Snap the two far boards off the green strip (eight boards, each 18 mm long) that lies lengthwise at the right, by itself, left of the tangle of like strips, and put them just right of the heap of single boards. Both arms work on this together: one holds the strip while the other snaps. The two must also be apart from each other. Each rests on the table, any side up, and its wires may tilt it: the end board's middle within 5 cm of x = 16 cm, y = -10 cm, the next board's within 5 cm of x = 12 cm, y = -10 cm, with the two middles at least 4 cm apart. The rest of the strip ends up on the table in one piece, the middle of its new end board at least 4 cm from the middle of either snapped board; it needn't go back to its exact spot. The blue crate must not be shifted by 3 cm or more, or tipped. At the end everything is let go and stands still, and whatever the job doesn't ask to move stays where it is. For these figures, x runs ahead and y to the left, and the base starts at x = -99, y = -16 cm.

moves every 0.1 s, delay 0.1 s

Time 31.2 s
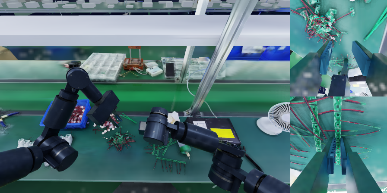C546 R512661324501599517401499511008e571606285 L463639332540590484533502594031e410608292 E500546

R500487500500494500494 L514499497501499502500
R499488500499488501494 L520498496501498503500
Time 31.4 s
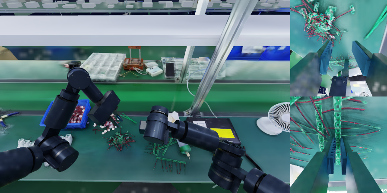C546 R512658324500599517400499507008e572605286 L466639331539591485532502595031e412608292 E500546

R500489499499477503494 L525497495501498504500e513494502
R500489499500468504494 L528497494502498504500e513493503
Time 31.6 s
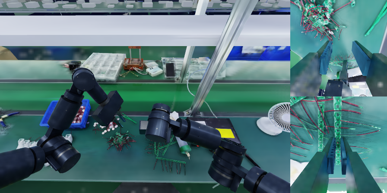C546 R511656324496599516401497490008e574605288 L471639330537592486530503595031e415607292 E500546

R500490499502462504494 L530497494502498504500
R500490499503457505494 L531497494502498504500
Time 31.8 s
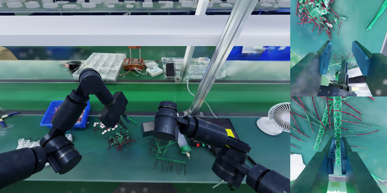C546 R511654323490598515405495469008e578605289 L476639329535593487529502596031e417606292 E500546

R501491499505456506494 L530497494502498504500
R501492499507457506494e526506501 L528497494501498503500
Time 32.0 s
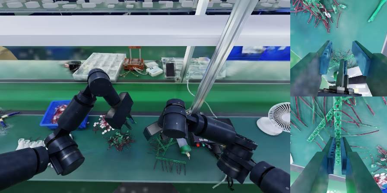C546 R511653323482597513421493438008e585605291 L482638328532594489527502596031e422605292 E500546

R500493499508462506494e521508497 L523497495e507489505
R499495498507467506494 L519498496501499501500e502489507
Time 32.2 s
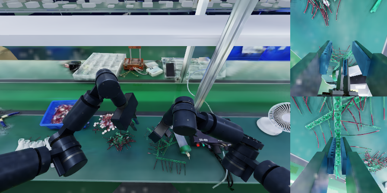C546 R511650323472595511451496413008e592606292 L490637326531595490526501597031e425602293 E500546

R501497498506476504493 L513502498
R501497499504486503494 L510505498
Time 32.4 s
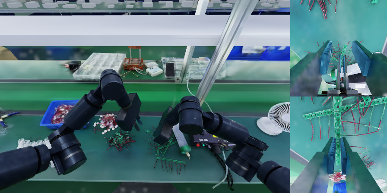C546 R511650322467594510466498406008e594606292 L492638326530595491525501597031e426601294 E500546

R500498500502493501494 L509508498
Re498504496 L509510498e497498503
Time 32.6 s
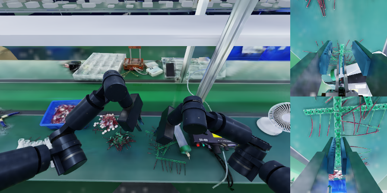C546 R511649322465593509475500403008e596606292 L494639326530595492525501597031e426601294 E500546

Re496505495 L506509498e494497504
L503507500
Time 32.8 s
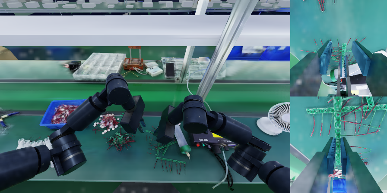C546 R511649323465593509475500403008e596607292 L496641325530595491525501597031e426601294 E500546

L502503500
hold
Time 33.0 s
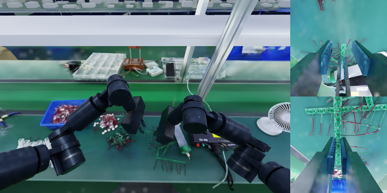C546 R511649323465593509475500403008e596607291 L496642325530595491525501597031e425601294 E500546

hold
hold
L501502500500500500489
